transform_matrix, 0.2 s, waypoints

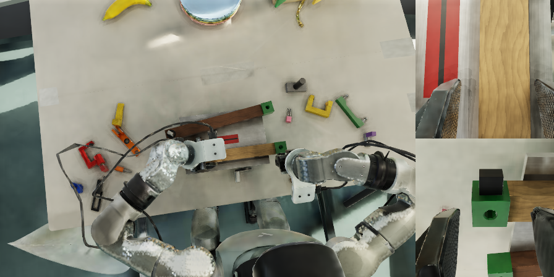R 218 -102 134, 19 0 -98, -4 100 -1, 40. L 246 78 98, 2 -58 -81, -100 -4 1, 42. Camera 176 101 833, 16 -2 -99, -10 -99 0
right matrix: -0.981 -0.043 0.190 0.218 -0.044 0.999 0.001 -0.102 -0.190 -0.008 -0.982 0.134; gripper: 0.040
left matrix: 0.034 -0.999 0.016 0.246 -0.811 -0.037 -0.583 0.078 0.584 0.007 -0.812 0.098; gripper: 0.042

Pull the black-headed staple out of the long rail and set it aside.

right matrix: -0.981 -0.045 0.191 0.218 -0.045 0.999 0.001 -0.102 -0.190 -0.007 -0.982 0.134; gripper: 0.041
left matrix: 0.030 -0.999 0.014 0.245 -0.816 -0.033 -0.577 0.075 0.578 0.006 -0.816 0.088; gripper: 0.044
